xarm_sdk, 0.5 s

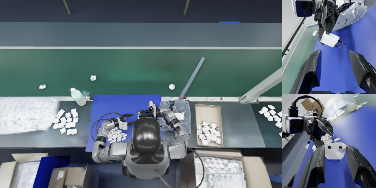R 261 37 96, -7 99 -11, 87 1 -49, 33. L 237 85 86, 37 -90 -25, -74 -12 -67, 46. Camera -125 38 1122, 47 -1 -88, 0 -100 1
right.set_servo_cartesian([260.9, 37.2, 95.8, -102.1, -59.8, 14.3])
right.set_gripper_position(348)
left.set_servo_cartesian([236.6, 85.4, 86.1, -110.3, -44.8, -143.1])
left.set_gripper_position(485)

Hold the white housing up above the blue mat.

right.set_servo_cartesian([265.7, 37.8, 102.9, -90.9, -42.8, 1.3])
right.set_gripper_position(187)
left.set_servo_cartesian([232.1, 86.9, 94.3, -99.2, -23.0, -146.7])
left.set_gripper_position(302)
